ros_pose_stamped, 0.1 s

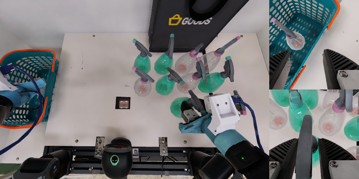R 210 -218 163, 66 13 -74, 22 -98 2, 31. L 274 363 145, 52 31 -80, 52 -85 0, 49. Camera 140 -26 583, 28 1 -96, 1 -100 -1
right_pose: {position: {x: 0.2105, y: -0.2180, z: 0.1631}, orientation: {x: -0.927, y: -0.105, z: -0.360, w: 0.032}}
right_gripper: {position: 0.0313}
left_pose: {position: {x: 0.2743, y: 0.3630, z: 0.1450}, orientation: {x: -0.913, y: -0.256, z: -0.306, w: 0.085}}
left_gripper: {position: 0.0493}

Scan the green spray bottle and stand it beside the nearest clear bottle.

right_pose: {position: {x: 0.2175, y: -0.2526, z: 0.1544}, orientation: {x: -0.928, y: -0.013, z: -0.373, w: -0.001}}
right_gripper: {position: 0.0003}
left_pose: {position: {x: 0.2889, y: 0.3967, z: 0.1371}, orientation: {x: -0.879, y: -0.356, z: -0.297, w: 0.113}}
left_gripper: {position: 0.0494}
